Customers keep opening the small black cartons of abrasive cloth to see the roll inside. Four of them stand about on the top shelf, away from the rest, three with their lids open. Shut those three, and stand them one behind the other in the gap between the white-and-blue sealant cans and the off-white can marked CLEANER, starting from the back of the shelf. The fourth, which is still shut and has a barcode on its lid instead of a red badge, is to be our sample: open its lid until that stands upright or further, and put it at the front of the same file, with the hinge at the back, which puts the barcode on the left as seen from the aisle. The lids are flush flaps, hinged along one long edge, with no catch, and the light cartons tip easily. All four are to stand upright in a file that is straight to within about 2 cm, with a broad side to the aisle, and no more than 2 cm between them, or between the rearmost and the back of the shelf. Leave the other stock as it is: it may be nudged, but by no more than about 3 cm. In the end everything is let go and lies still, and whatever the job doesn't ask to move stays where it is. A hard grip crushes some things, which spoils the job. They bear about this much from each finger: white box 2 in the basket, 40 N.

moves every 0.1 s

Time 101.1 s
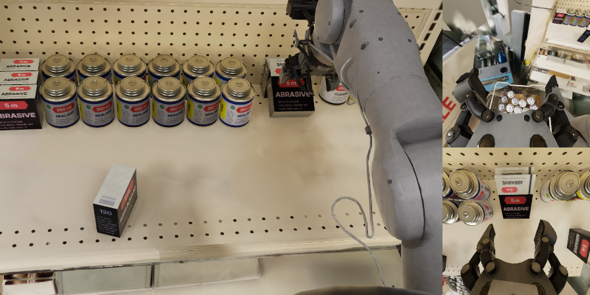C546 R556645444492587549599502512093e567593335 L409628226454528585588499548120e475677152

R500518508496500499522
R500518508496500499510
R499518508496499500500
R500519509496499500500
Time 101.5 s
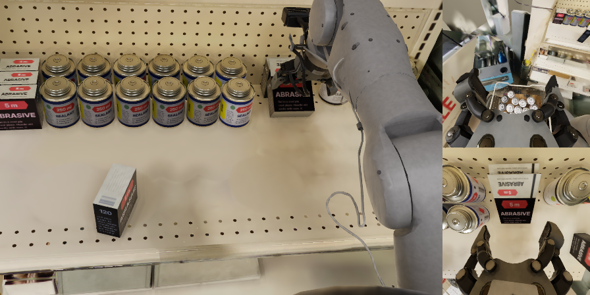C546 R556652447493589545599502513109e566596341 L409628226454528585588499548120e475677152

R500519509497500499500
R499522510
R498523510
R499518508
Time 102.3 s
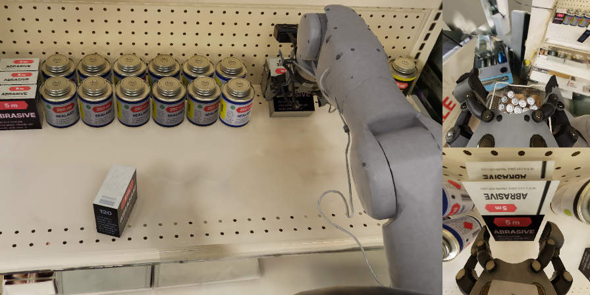C546 R555665453494590543599501513109e566602348 L409628226454528585588499548120e475677152

R499504501499500501460
R500501501500500501460
R500500500500500500460
R500500500500500500460
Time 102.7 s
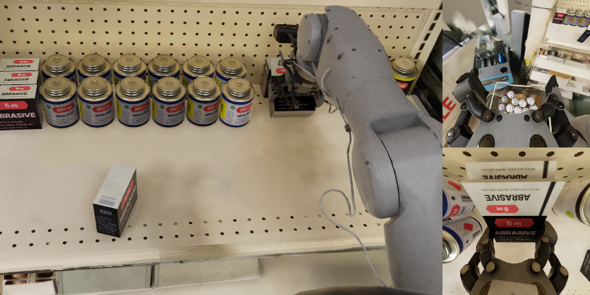C546 R555665454493590543599501513089e567602349 L409628226454528585588499548120e475677152

R501496495500500500460
R501492491500500500460
R500492493
R499495498
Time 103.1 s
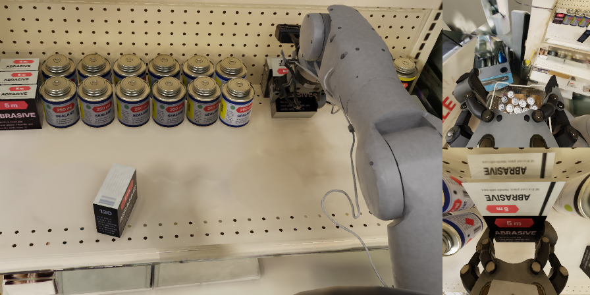C546 R555664451493590543599502513089e567600346 L409628226454528585588499548120e475677152

R500498500
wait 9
R499498497507500501490
R498497493514500502490
R498497493515500503490
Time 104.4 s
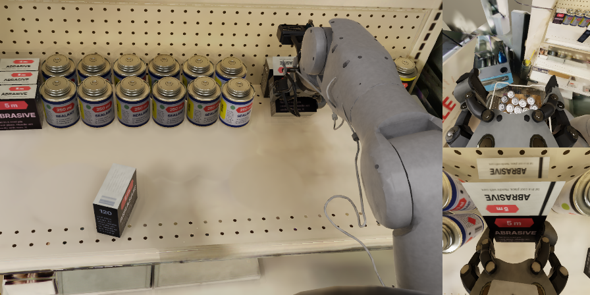C546 R555662451491583555599502513089e566596340 L409628226454528585588499548120e475677152

R499497498516500503490
R500499502516500502490
R500500501516500502490
R500500502517500502490
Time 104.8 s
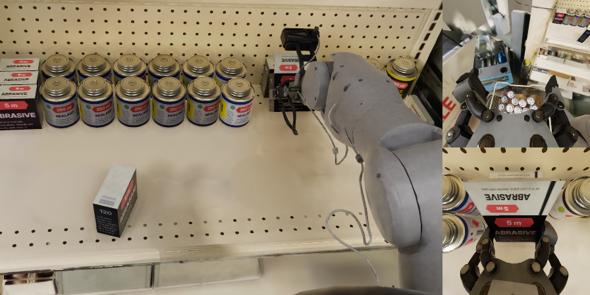C546 R554661453488566574599502514089e564592332 L409628226454528585588499548120e475677152

R500501502516501502490
R500503503516501502490e499499497
R499504503516500502490e499501501
R500507503515500503490
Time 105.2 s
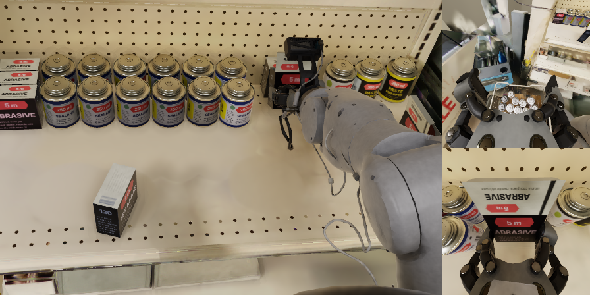C546 R554660455486544589599502514089e562592331 L409628226454528585588499548120e475677152

R500508504515500502490
R500510505514500502490
R500511505513500502490
R501512503507501501490
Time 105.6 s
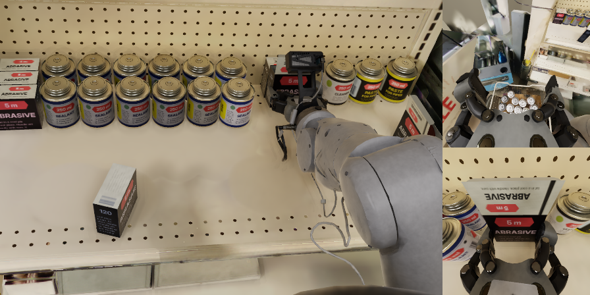C546 R553661457485524596599502515089e559596335 L409628226454528585588499548120e475677152

R501513501
R501506501500500500519
R502503501500500500519
R501501501500500500516
